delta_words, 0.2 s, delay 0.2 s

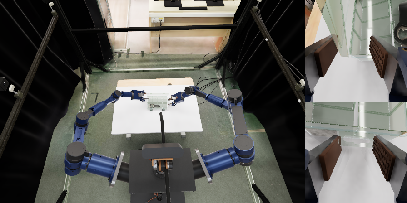R 156 1337 749, -55 83 13, -2 -17 99, 40. L -55 1298 792, 69 65 32, 7 39 -92, 40. Camera 1370, 0 87 49, 100 0 0

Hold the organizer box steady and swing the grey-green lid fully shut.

R left 3 near 2 tipaway 0 close 40 L left 5 down 3 near 4 tipaway 9 cw 10 tipleft 9 close 1
